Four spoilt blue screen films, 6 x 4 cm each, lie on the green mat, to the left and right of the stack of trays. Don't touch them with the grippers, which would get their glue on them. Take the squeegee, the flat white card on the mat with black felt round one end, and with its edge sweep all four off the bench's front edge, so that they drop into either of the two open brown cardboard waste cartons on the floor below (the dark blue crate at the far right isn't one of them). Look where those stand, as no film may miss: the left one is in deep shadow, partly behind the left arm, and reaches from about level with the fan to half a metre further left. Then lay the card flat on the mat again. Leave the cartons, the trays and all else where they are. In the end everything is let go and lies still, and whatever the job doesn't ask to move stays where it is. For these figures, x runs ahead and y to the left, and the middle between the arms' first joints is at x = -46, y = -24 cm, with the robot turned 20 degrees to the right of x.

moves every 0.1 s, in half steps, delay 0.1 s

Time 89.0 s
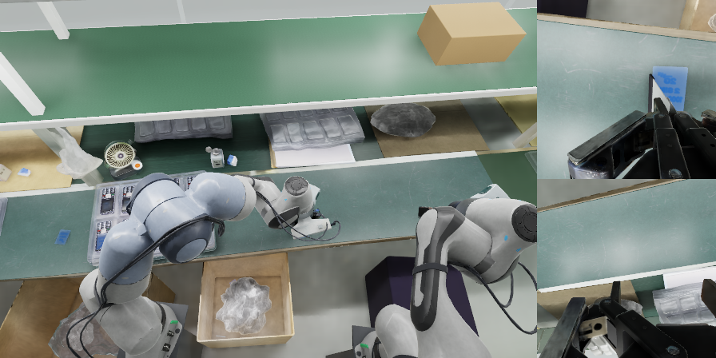C559 R628711349505588547400501508079e568670214 L544794372521598506406522475003e451663318

L490506495
L496506498
L500506498
L500506498
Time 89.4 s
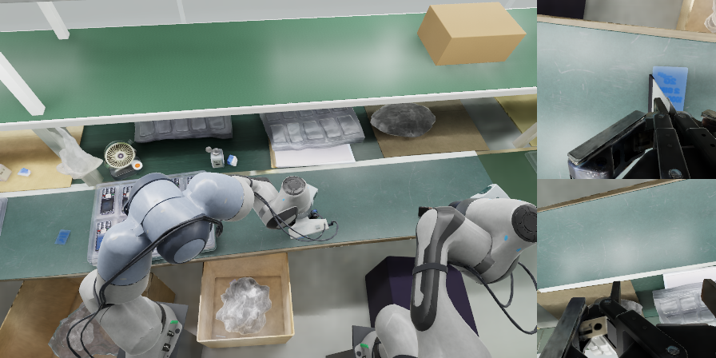C559 R628711349505588547400501508079e568670214 L543794372521598505405521475003e450662318

L500506498
L500506498
L500506498
L500506498
L500506498
L500506498
L500506498
L498508498
L496510498
L484510497
L474508496
L461502492500496502498
L449498489500492502498
L437496488500484500498
L431494486500478500498
